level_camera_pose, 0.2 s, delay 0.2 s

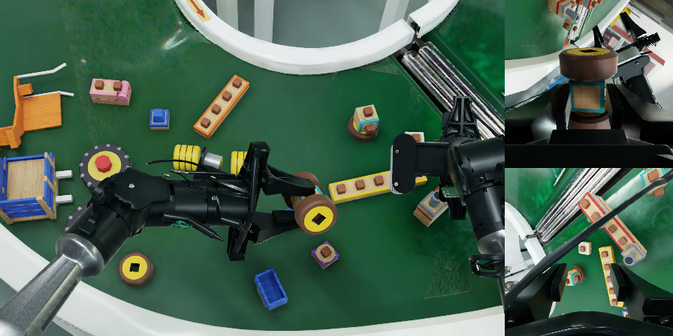R 286 870 438, 14 86 50, -2 50 -86, 55. L 69 798 332, 93 33 13, 20 -79 58, 32. Camera 1019, 0 90 43, 100 0 0
R572717360514586550498550414055 L517699333593533513520421558032

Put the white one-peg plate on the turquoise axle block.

R574717370527573562543549424055 L517697331595530510519420557000
